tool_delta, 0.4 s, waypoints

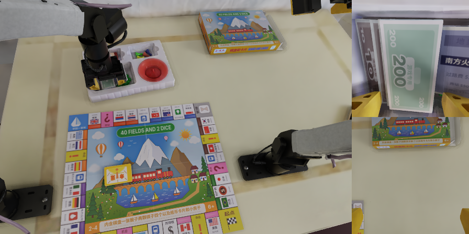R 344 257 417, -6 89 46, 99 -2 15, 94. L -165 528 373, -2 100 3, 95 1 32, 57. Camera 558, 9 89 45, 100 -10 0

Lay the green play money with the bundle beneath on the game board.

R500500500500500500500 L499501493500501500499
